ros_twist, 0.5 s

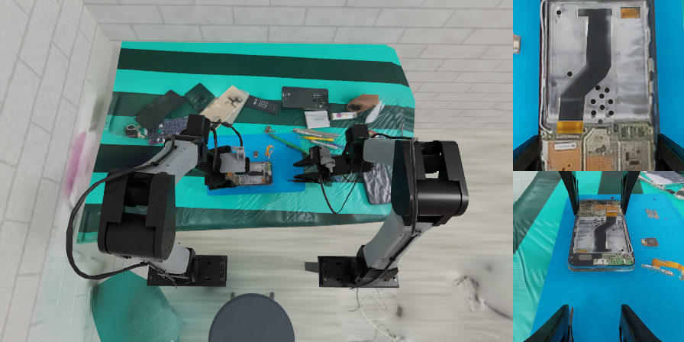R 274 -74 45, -4 94 -35, 100 4 0, 33. L 274 119 19, 3 -49 -87, -100 -4 -1, 73. Camera 29 49 824, 30 0 -95, 1 -100 1

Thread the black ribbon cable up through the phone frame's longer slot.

right_twist: {linear: {x: 0.000, y: 0.000, z: 0.000}, angular: {x: 0.00, y: 0.00, z: 0.00}}
right_gripper: {position: 0.034}
left_twist: {linear: {x: -0.005, y: 0.000, z: -0.002}, angular: {x: 0.00, y: 0.03, z: 0.02}}
left_gripper: {position: 0.088}
